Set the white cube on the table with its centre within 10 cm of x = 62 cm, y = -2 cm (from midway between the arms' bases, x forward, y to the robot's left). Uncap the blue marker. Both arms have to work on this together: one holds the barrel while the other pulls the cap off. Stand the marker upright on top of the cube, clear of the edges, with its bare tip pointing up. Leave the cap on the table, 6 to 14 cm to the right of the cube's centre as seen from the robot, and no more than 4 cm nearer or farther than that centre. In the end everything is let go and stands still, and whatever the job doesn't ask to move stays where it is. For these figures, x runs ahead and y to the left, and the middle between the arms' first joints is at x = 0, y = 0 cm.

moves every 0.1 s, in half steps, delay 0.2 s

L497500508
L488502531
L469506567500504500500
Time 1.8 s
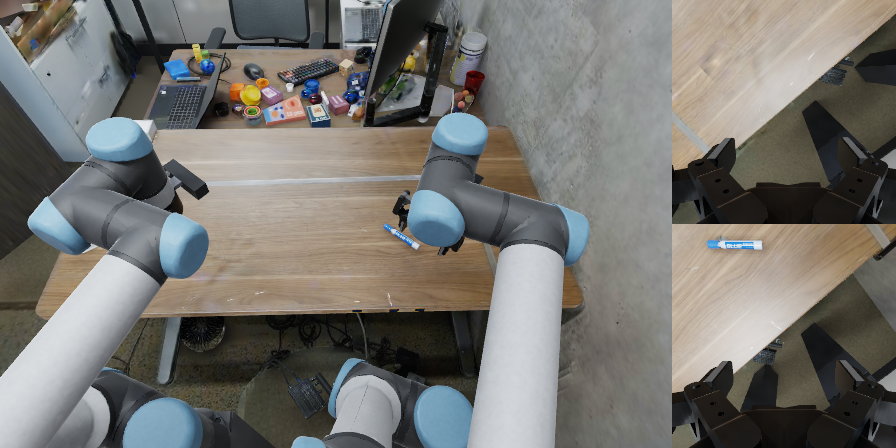C555 R546672358500600501577500437085 L422672353500600502578501437085

L443514610500508500500
L407528653498510500500
L364550688498512500500
L315576712498514502500
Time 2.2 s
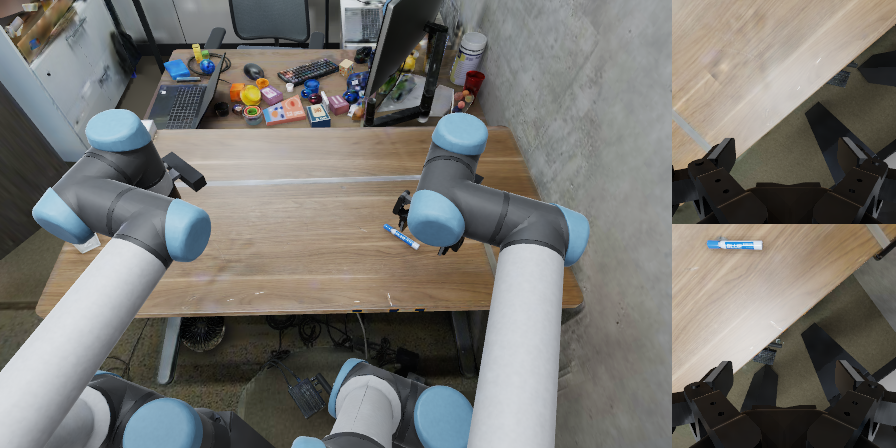C555 R546672358501600501577500437085 L419672360500600502577502436085

L341570667498512500500
L298596667498512500500
L344576615498510500500
L295606620498510500500
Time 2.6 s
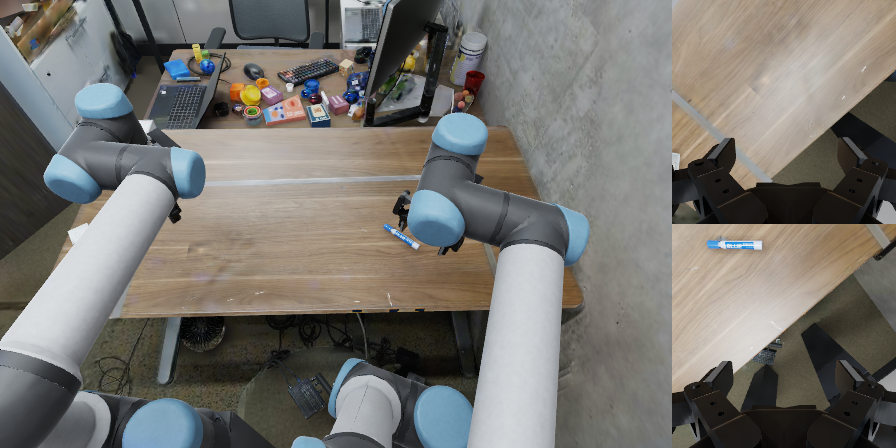C555 R546672358501600501577500437085 L402679383500600501573501432085

L340584584500508500500
L285620589500510500500
L330596562500508500500
L279630558498510500500
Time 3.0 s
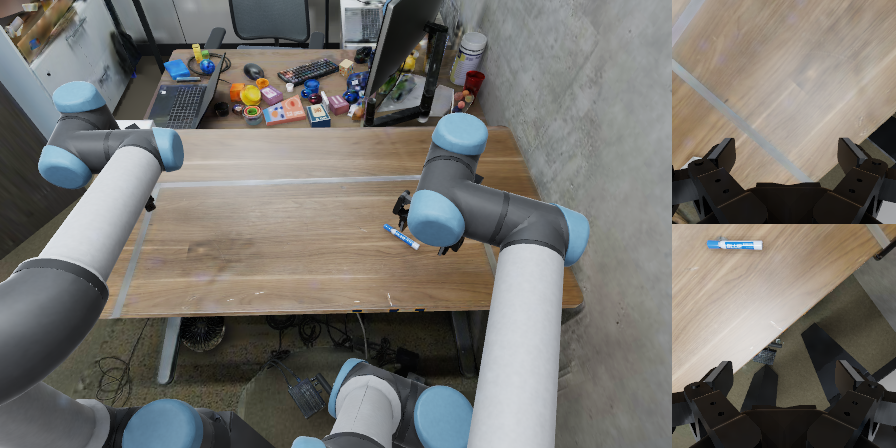C555 R546672358501600501577500437085 L380689398500600501570501429085

L328604538498508500500
L284634528498508500500
L259656511498510500500
L302630502500508500500
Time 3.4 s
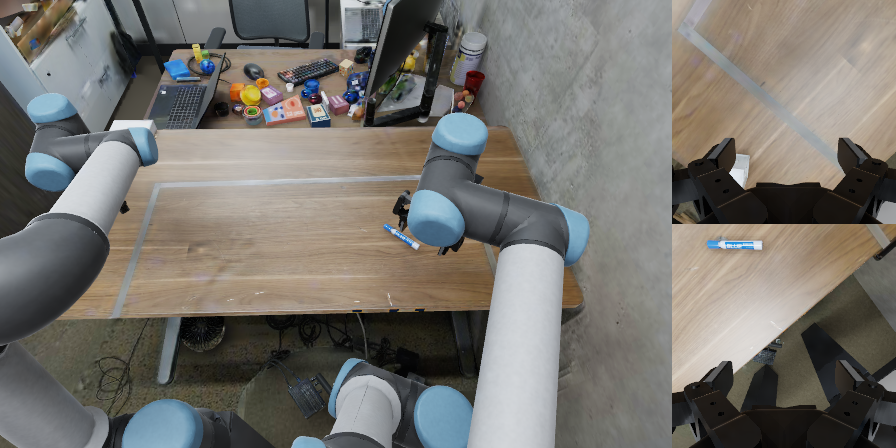C555 R546672358501600501577500437085 L357702405500600501568501426085

L296638487500508500500
L319626478500508500500
L352606476
L396578480
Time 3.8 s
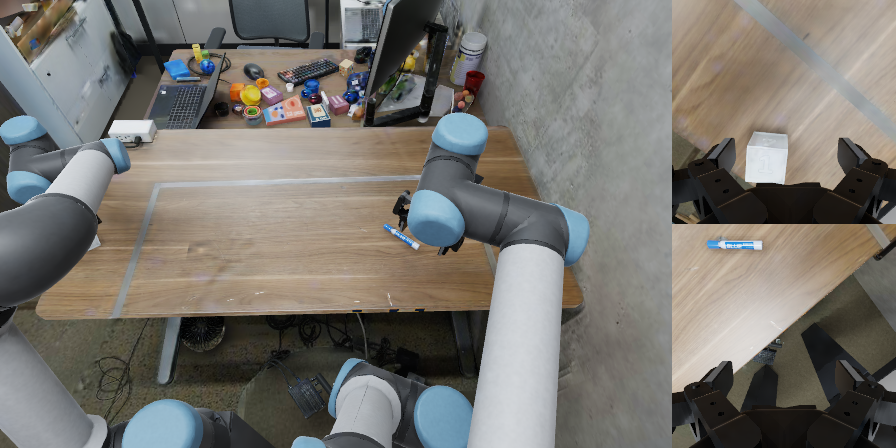C555 R546672358501600501577500437085 L332719406499600501565501424085

L437550486
L467528490
L485516494
L492508497
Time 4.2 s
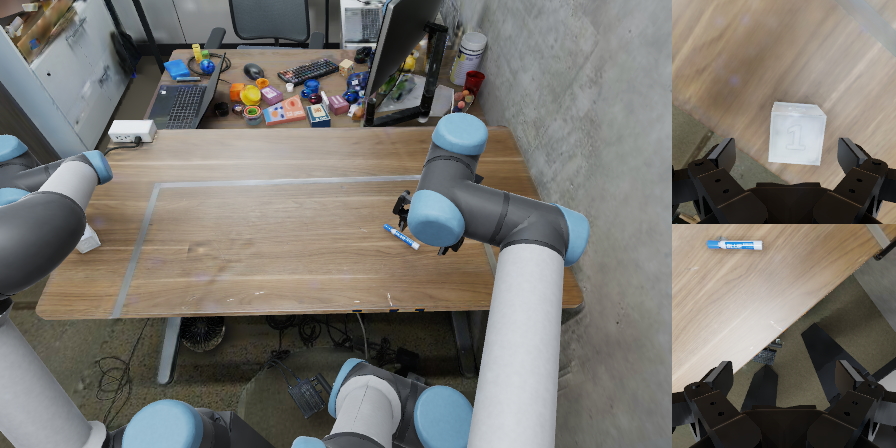C555 R546672358501600501577500437085 L318728404499600501564501423085

L496506497
hold
hold
hold
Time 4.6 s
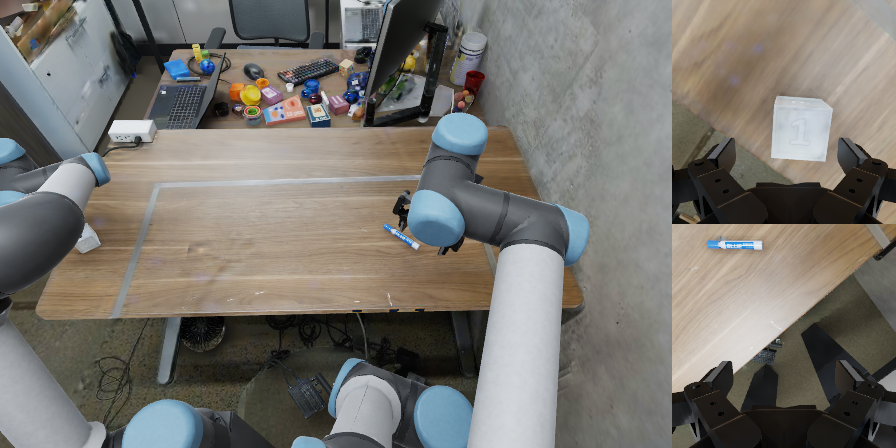C555 R546672358501600501577500437085 L316730404500600500563501423085

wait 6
R502502502500498500500
R504508513500492500500
R509516527498482500500
R514528544498470498500
R520540563496458497500
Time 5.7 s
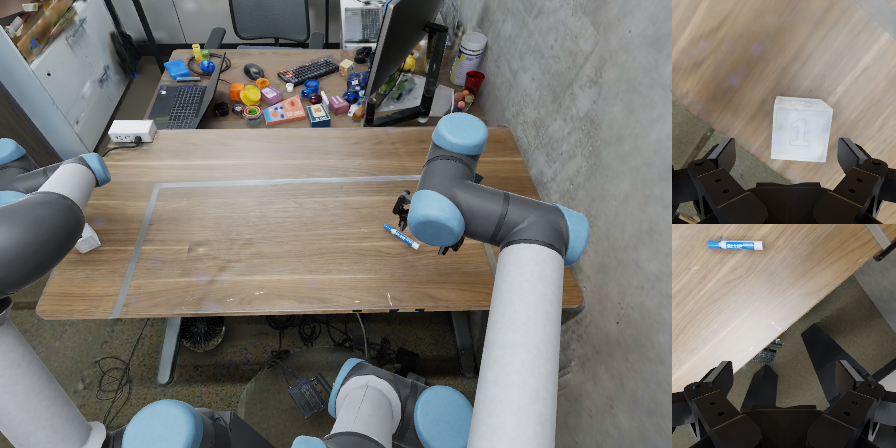C555 R546672358501600501578500437085 L316730404500600500563501423085

R524554582496446497500
R526568596496434497500
R528582609494424497500
R527596617494416497500
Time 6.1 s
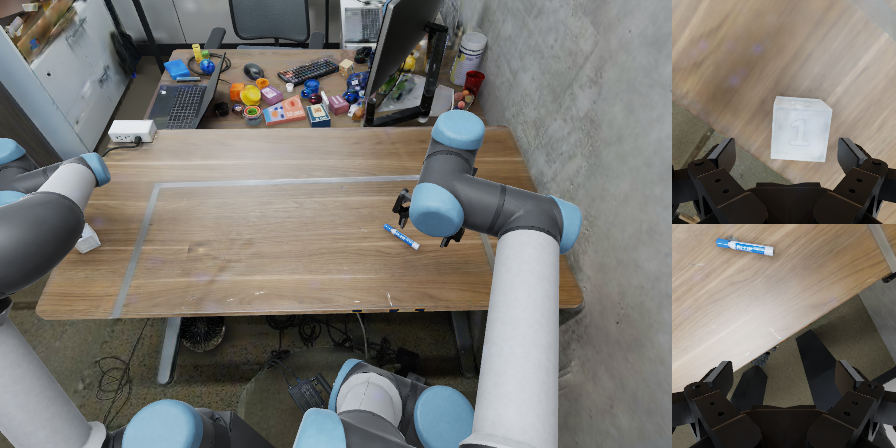C555 R548676365501600500587499450085 L316730404500600500563501423085

R527610620492410497500
R524624622492406497500
R521634620492402497500
R517644617492400497500
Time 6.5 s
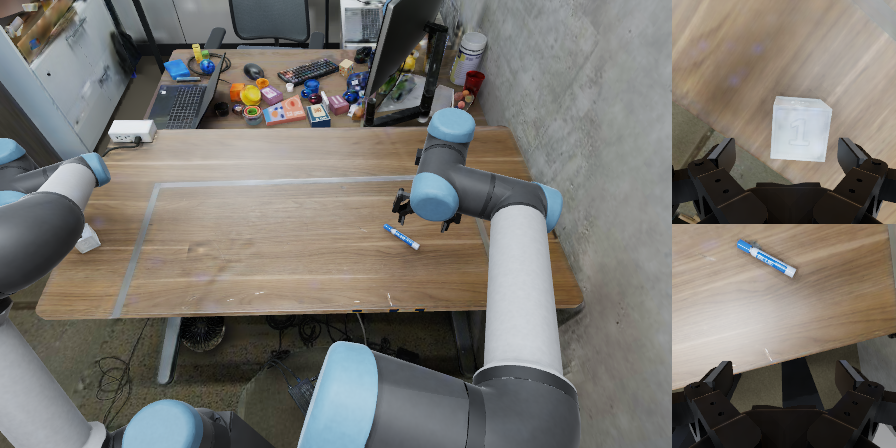C555 R552687378502600498598497482085 L316730404500600500563501423085

R514650611492400499500
R509654602490404499500
R506654592490408499500
R501650581490412499500
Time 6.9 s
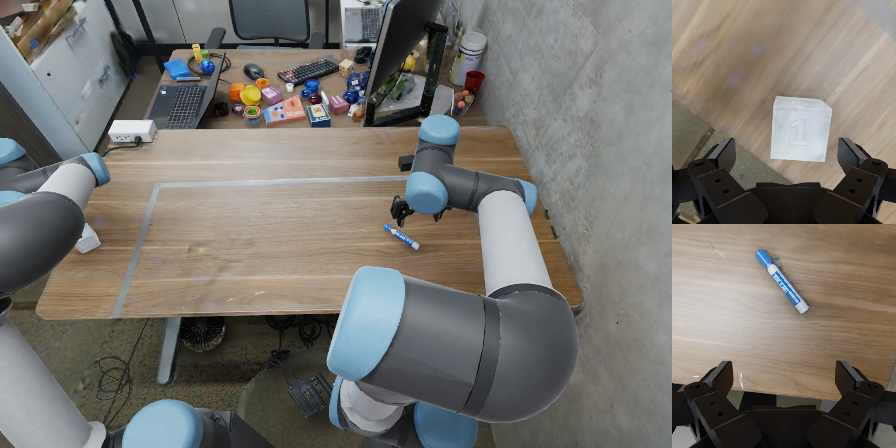C555 R554704392505600496597496523085 L316730404500600500563501423085

R499642568492420499500
R497630556492428501500
R496612546494438501500
R496592534494450501500
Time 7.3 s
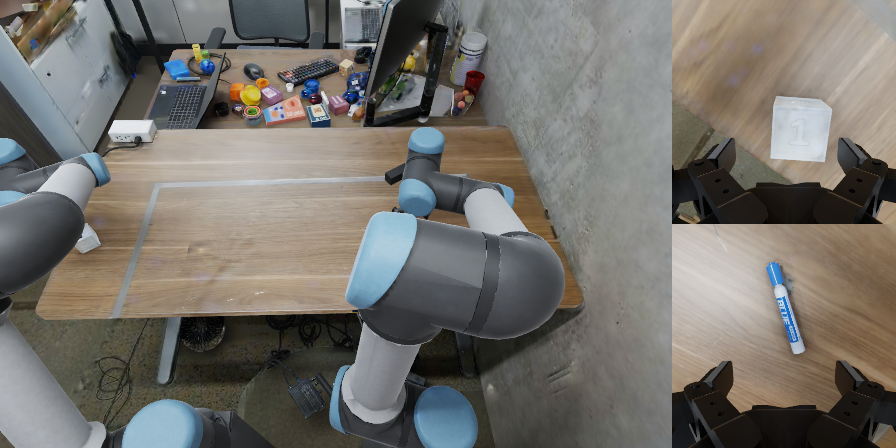C555 R555722402507600494583498556085 L316730404500600500563501423085

R497568524496464499500
R498544516498476500500
R499526510498486500500
R499514506498492500500
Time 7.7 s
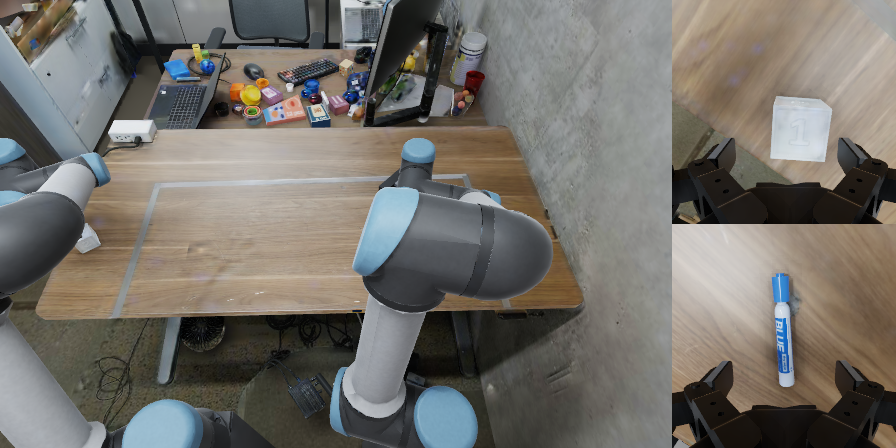C555 R554734406508599493568500573085 L316730404500600500563501423085

R497506504
R497504504
hold
hold
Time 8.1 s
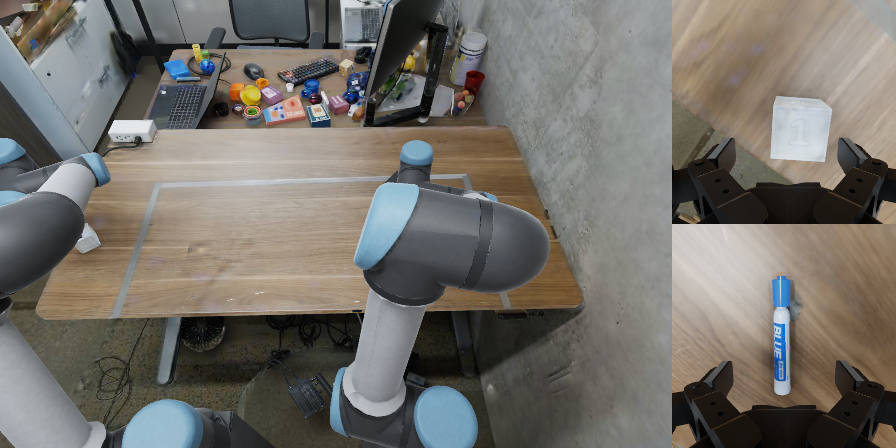C555 R554736407508599493565500576085 L316730404500600500563501423085

hold
hold
hold
hold
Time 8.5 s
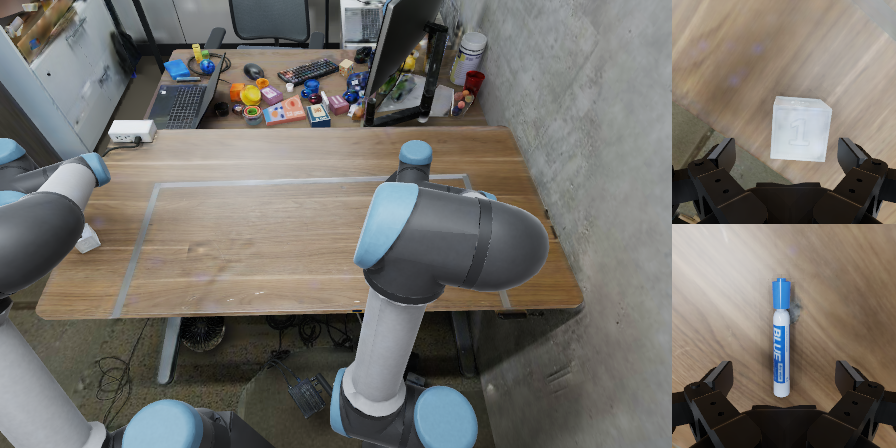C555 R554736408508599493564500576085 L316730404500600500563501423085

hold
R500508498502500500465 L504508497500502500495
R500516498502500500465 L509518495500504500495
R498524498502502500465 L513528492500508500495
R498530498 L515534492500512500490
R498534498500502500480 L515538492500512500500
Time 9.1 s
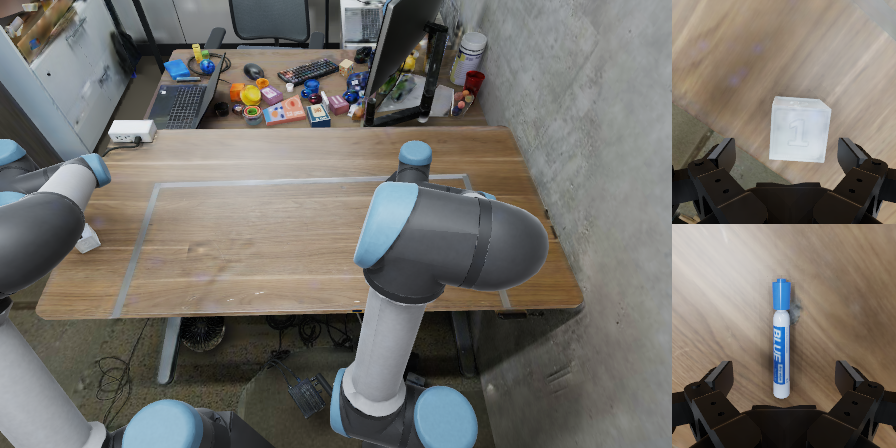C555 R554737408508599493564500577078 L316731403500600500563501422083

R498536498500502500493 L515542492498512500500
R498534498 L511542493498510500500
R496532497 L509542495498506500504
R499524496500500500460 L506532497498504500460
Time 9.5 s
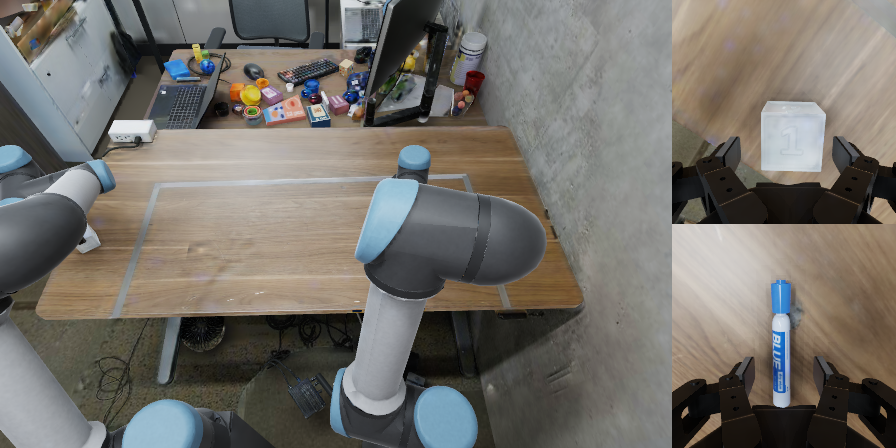C555 R554740408508599493565500576050 L318734402500600501559501419076

R499518496500500500460 L504524497500502500460
R499510496500500500460 L504516499500502500460
R498506498 L502512498500500500460
R498504498500500500465 L502510498500500498460
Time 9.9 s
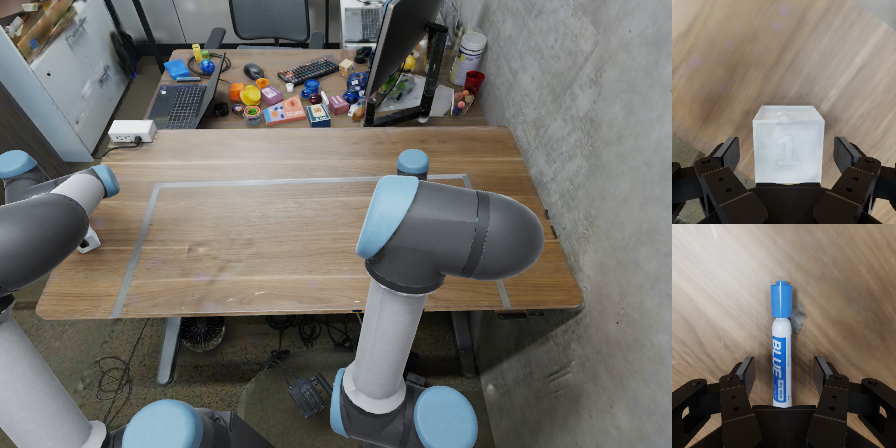C555 R554743408508599493565500576042 L319738402500600500558501418074

R498504498500500500479 L502508500498500498460
R498504498500500500484 L503502496498500498460
R498504498500500500484 L504500497498500498460
R498504498498500500484 L503500496498500498460
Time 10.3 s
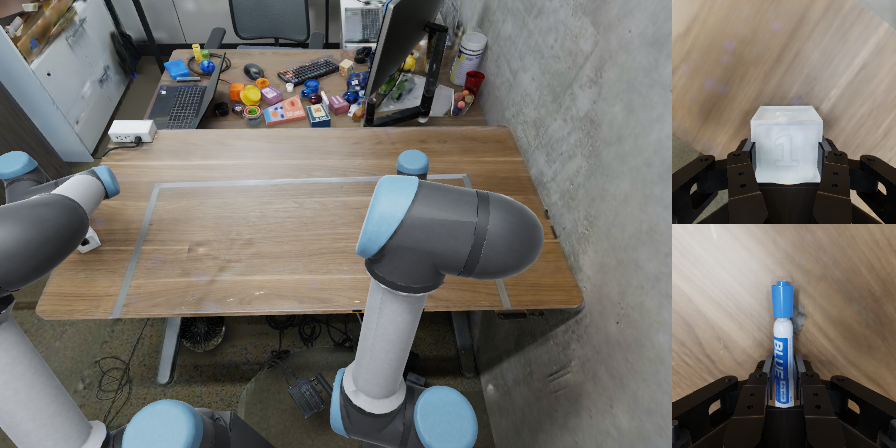C555 R554744408508599494565499576016 L319738402499600501558501418044

R499504496 L503500496
R499504496 L503500496
R499504496
R501504496
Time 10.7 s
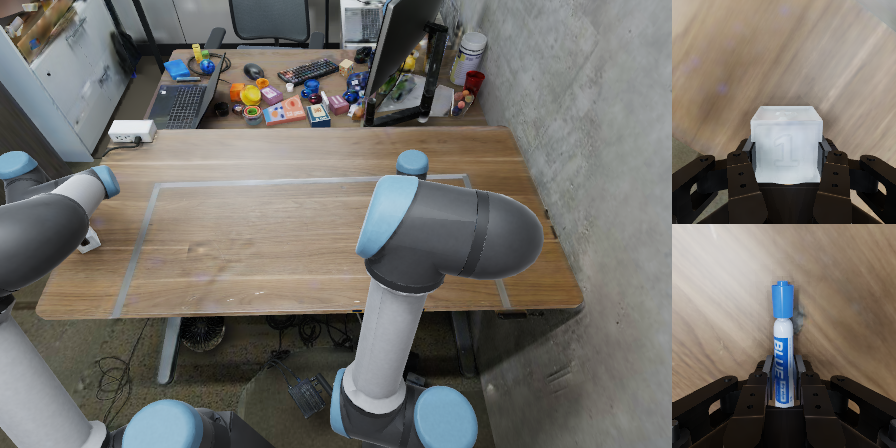C555 R554744408509599493565499576016 L319738402500600500558500418044

R500504498
R500504498
R498486498 L502488498
R498470498 L502478498
R494434497497494510490 L508452499
R490400501494486517490 L514428502
R479376505488478527490 L529414506
R471360508483470534490 L545406510
R473380509486474528490 L543422512
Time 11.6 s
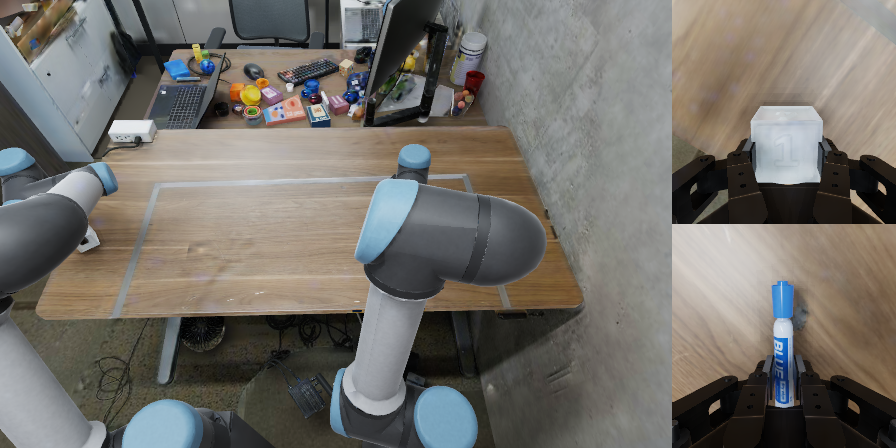C555 R553738407506599491563503578016 L320734401500600499557499418044

R475406509489478523490 L537438511
R481432508494486515490 L529456508
R487450506497490510490 L521468507
R489462505497494508490 L518476504
